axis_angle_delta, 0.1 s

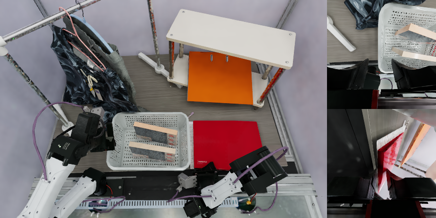R 73 -179 25, 83 1 -55, 55 1 83, 28. L 143 256 170, 55 -9 -83, -1 -99 11, 72. Camera -175 4 961, 51 2 -86, -2 -100 -3

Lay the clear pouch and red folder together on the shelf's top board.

right position: 0.6 -0.6 3.7; rotation: -0.11 -0.99 0.09 8.8; gripper: 0.0
left position: 0.0 0.0 0.0; rotation: 0.46 0.88 0.10 0.1; gripper: 7.2
